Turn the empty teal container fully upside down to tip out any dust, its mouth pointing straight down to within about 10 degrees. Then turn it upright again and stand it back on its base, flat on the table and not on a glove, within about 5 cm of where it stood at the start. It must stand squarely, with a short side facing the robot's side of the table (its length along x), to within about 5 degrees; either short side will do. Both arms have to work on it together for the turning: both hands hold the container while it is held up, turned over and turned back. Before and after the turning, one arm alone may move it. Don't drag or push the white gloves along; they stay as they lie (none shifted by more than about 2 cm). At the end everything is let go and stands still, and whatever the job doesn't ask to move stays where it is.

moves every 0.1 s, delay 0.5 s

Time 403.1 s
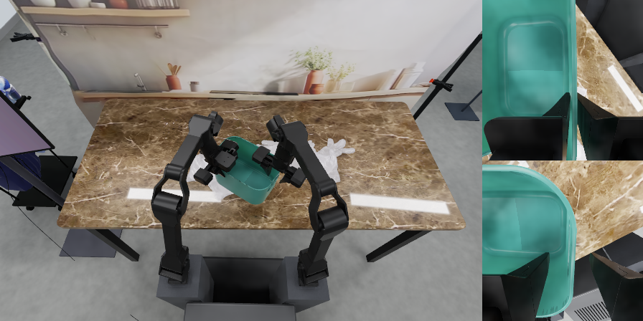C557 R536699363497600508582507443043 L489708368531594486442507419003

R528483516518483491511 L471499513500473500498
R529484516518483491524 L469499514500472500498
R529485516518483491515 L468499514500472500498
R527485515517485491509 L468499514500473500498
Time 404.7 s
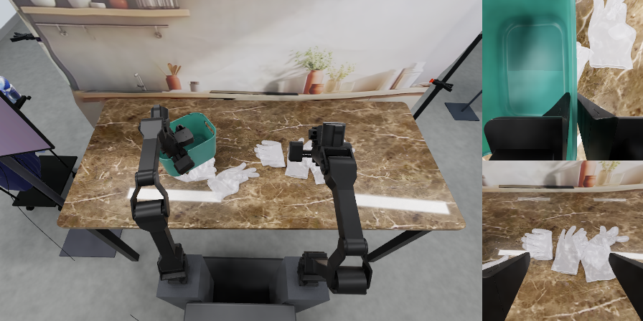C557 R566677379502564577600499498086 L450706388521595525560508420003

L461504516500472501498
L460512516500472501498
L460520517500472500498
L472526512500482500498
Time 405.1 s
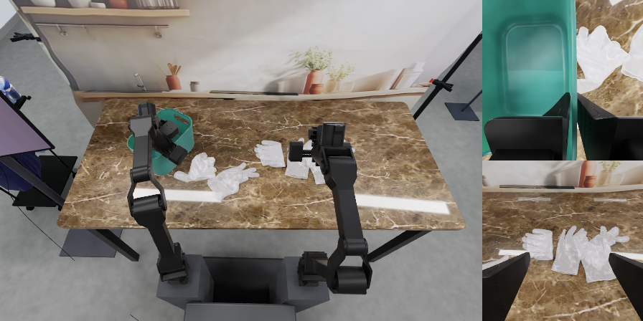C557 R566677379502564577600499498086 L435707395508595531588508453003

L485528506500491500498
L495519502
L499510501
L499503500
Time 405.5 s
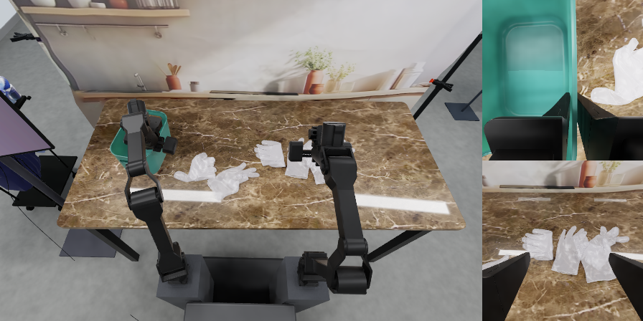C557 R566677379502564577600499498086 L420711403495595532599509490003

L499502499
hold
hold
L499502500
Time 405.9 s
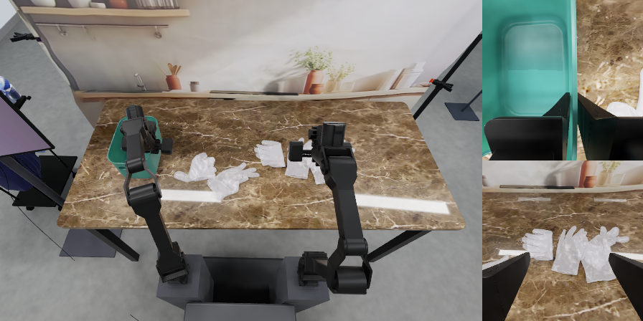C557 R566677379502564577600499498086 L417719405492594532600509497003

L499502500
hold
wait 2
L500501499500500500528
L500501499500500500528
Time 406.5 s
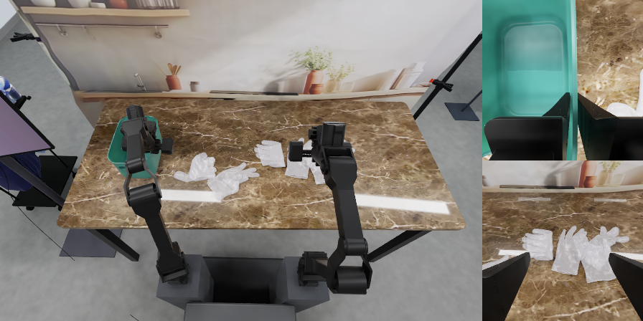C557 R566677379502564577600499498086 L417719405492594532600509497003

L500501500500500500522
hold
hold
hold
hold
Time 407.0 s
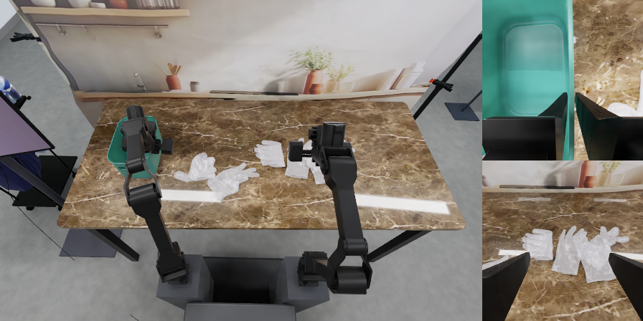C557 R566677379502564577600499498086 L417720405492595532600510498029

hold
L501493498500500500517
L501485495500500500517
L503468489500500500517
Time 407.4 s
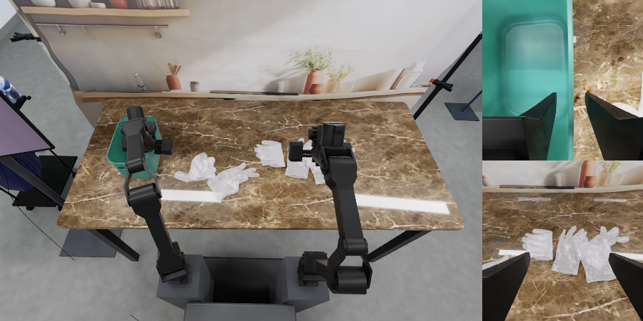C557 R566677379502564577600499498086 L417719405491594532599510498031

L505456485500500501506
L513450484503500501535
L519450484506500501529
L524457488509499501517
L527464492510499500500
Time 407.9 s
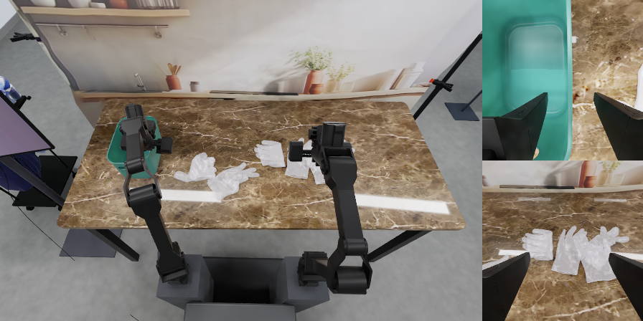C557 R566677379502564577600499498086 L417714403491594532600510498051

L521477495508500500500
L513486497505500500500
L505495498
L502499500
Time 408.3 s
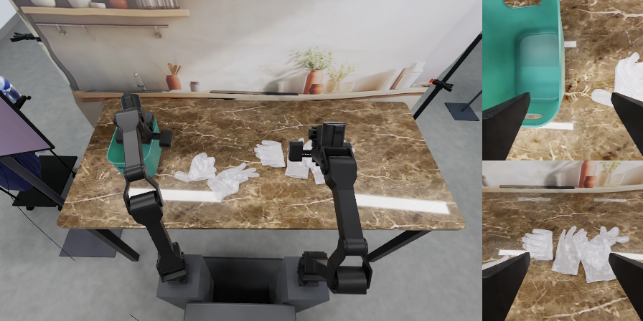C557 R566677379502564577600499498086 L424693397490592539599511499087

hold
hold
hold
hold
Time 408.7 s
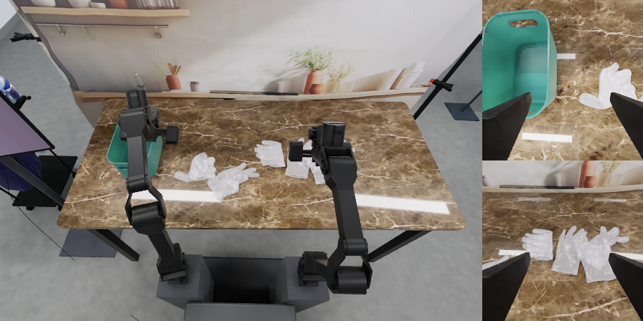C557 R566677379502564577600499498086 L429687396490588546599511500086

hold
hold
hold
hold
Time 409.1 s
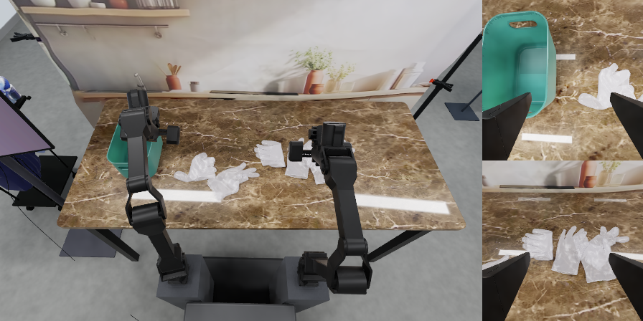C557 R566677379502564577600499498086 L430687396490588546599511500086

hold
hold
hold
hold
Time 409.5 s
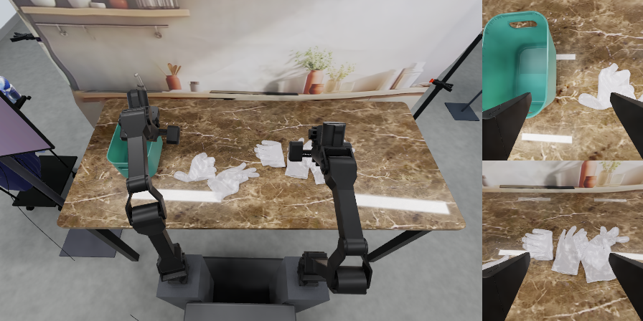C557 R566677379502564577600499498086 L430687396490588546599511500086

hold
hold
hold
hold
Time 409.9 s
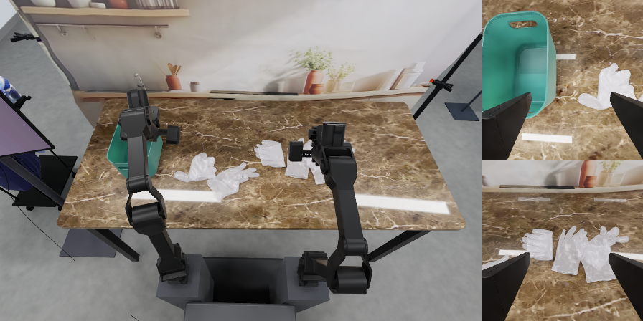C557 R566677379502564577600499498086 L430687396490588546599511500086

done
